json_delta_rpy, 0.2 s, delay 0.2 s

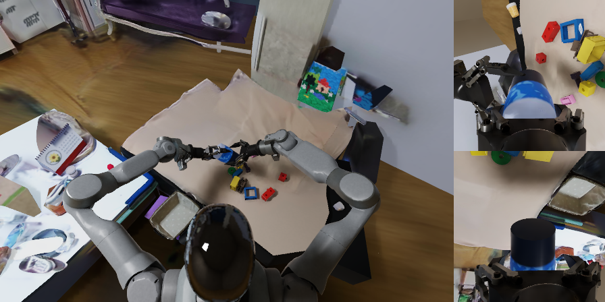R 580 4 259, 14 81 -57, -98 18 1, 96. L 588 15 261, 28 -86 -43, 18 49 -85, 78. Camera -92 -14 1265, 57 2 -82, 3 -100 0

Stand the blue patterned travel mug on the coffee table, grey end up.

{"right": {"position": {"x": -0.6, "y": -3.6, "z": 2.5}}, "left": {"position": {"x": 0.8, "y": 3.2, "z": -2.0}, "grip": 0.38}}
